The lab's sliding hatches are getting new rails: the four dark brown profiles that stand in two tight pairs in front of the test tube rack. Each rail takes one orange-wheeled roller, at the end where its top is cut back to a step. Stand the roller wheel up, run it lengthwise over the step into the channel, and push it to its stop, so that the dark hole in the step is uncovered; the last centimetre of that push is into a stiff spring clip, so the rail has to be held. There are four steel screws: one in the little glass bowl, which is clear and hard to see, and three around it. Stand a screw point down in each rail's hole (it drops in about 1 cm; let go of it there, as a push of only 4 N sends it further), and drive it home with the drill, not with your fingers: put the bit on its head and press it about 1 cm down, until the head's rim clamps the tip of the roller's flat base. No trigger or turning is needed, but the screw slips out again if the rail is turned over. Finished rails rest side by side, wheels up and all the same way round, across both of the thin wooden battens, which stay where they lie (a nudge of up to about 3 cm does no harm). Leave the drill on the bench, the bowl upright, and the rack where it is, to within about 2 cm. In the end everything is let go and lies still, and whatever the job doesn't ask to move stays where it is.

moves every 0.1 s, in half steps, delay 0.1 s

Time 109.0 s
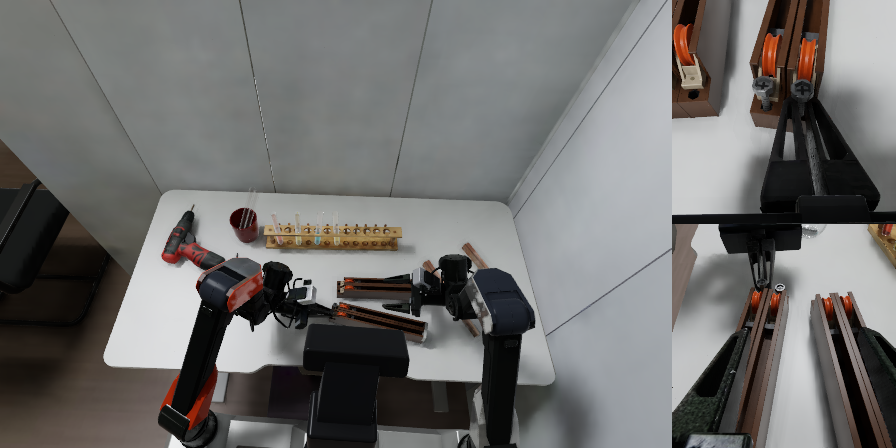C556 R533735351404524514514499599064 L500755344592537492491500400004

hold
L499500502500500500514
L499500502500500500513
L499500502500498500509
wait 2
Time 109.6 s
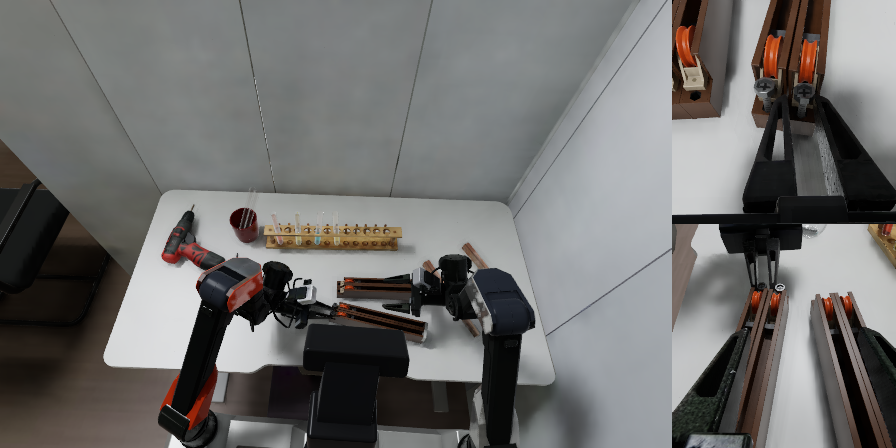C556 R533735351404524514514499599064 L500754344593537492492501400015

hold
L472490503
L446480505502500501500
L442476514515502510500
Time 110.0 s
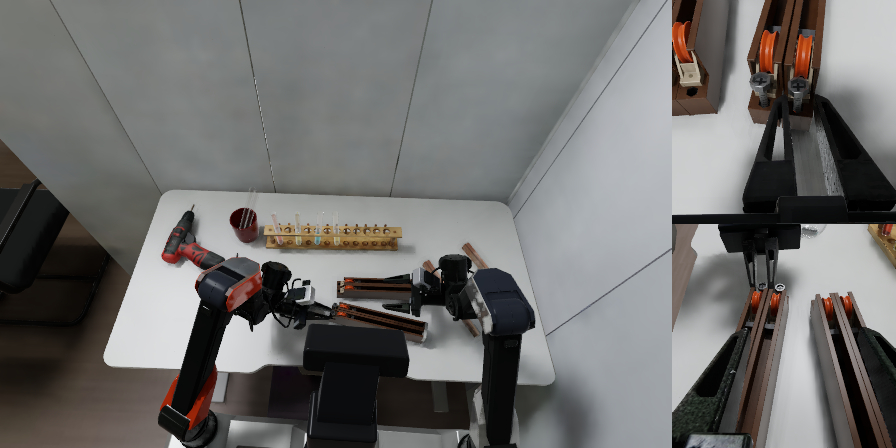C556 R533735351404524514514499599064 L498755344592538491490500400015

L454476521530504517500
L464474525533506520500
L465474526533508520500
L465476526533510520500
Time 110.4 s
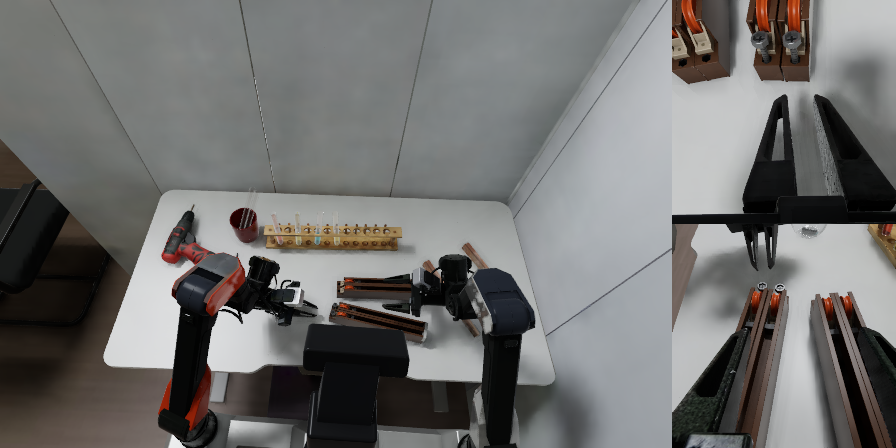C556 R533735351404524514514499599064 L488753345586550494484516403015

L465478526532512521500
L465478526531512523500
L464478527532512521500
L465480526531514523500
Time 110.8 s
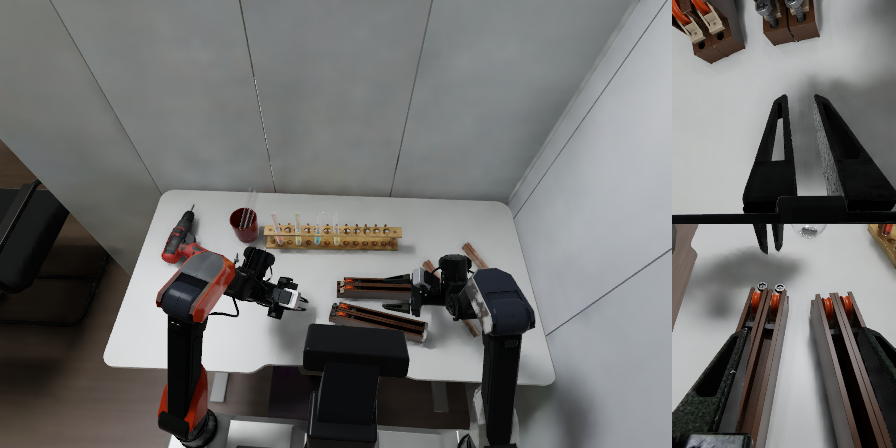C556 R533735351404524514514499599064 L482751349576565498470533410015

L465482526528514523500
L467482524528516523500
L464482525528518523500
L464482525525518523500
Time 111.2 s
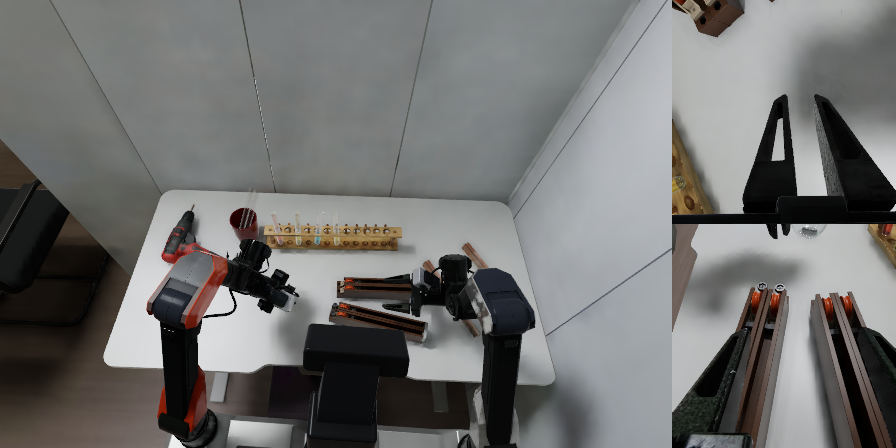C556 R533735351404524514514499599064 L475749353564577503452542423015

L465484526524518525500
L465484526524520525500
L465484523521520525500
L464486525521520525500
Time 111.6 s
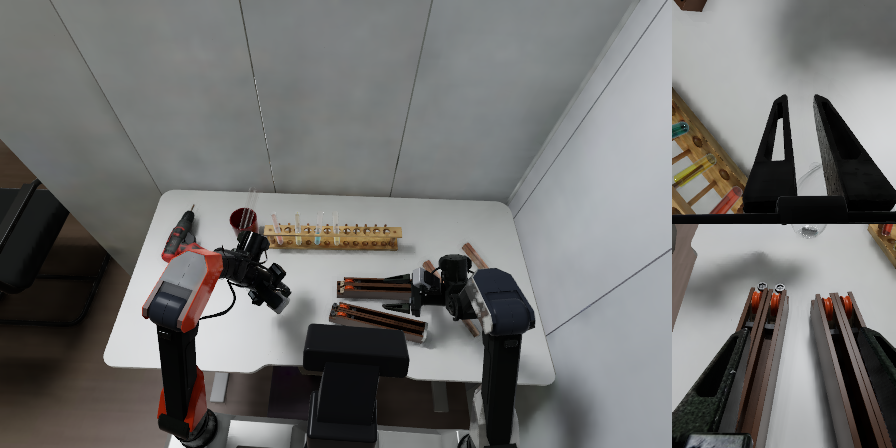C556 R533735351404524514514499599064 L468748357550586507433543439015

L465486526519522527500
L465488523517522527500
L465490523515524526500
L465492523514524527500
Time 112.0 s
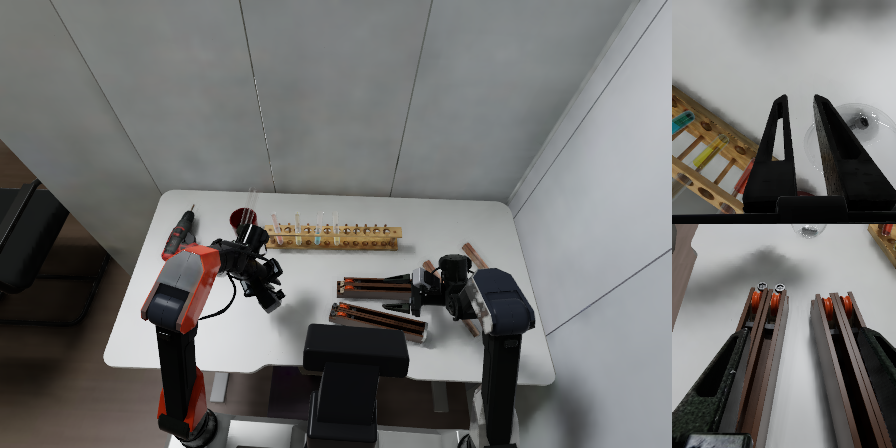C556 R533735351404524514514499599064 L461746361534593512417536458015

L464492525514522527500
L464496522511524527500
L465500520508524528500
L466502522507522526500
